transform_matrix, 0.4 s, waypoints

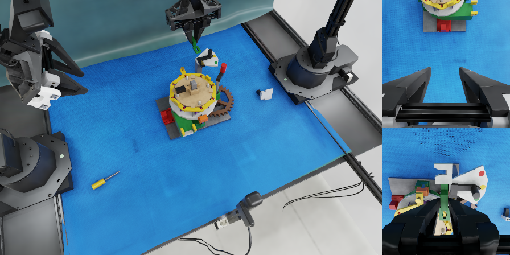R 166 -89 188, 0 0 -100, 2 -100 0, 9. L 14 226 298, 3 -58 -82, -100 1 -5, 37. Camera -331 135 646, 42 -20 -89, -39 -92 2
right matrix: 1.000 0.022 -0.005 0.166 0.022 -1.000 0.002 -0.089 -0.005 -0.002 -1.000 0.188; gripper: 0.009
left matrix: -0.039 -0.999 0.031 0.014 -0.816 0.014 -0.577 0.226 0.576 -0.048 -0.816 0.298; gripper: 0.037

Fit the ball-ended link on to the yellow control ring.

right matrix: 0.999 -0.040 -0.015 0.153 -0.040 -0.999 -0.026 -0.108 -0.014 0.026 -1.000 0.163; gripper: 0.000
left matrix: -0.038 -0.999 0.030 0.014 -0.816 0.014 -0.578 0.226 0.577 -0.046 -0.815 0.299; gripper: 0.038
